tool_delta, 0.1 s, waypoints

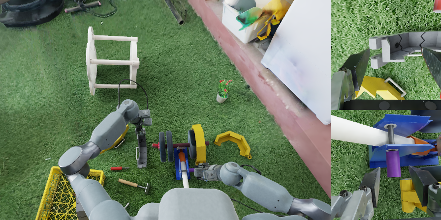R 158 1266 217, -42 89 20, -6 -25 97, 39. L -153 1266 466, 13 99 0, 6 0 -100, 65. Camera 1472, -1 90 43, 100 1 0

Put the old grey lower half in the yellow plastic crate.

R500500501500502500501 L477471570501487498499
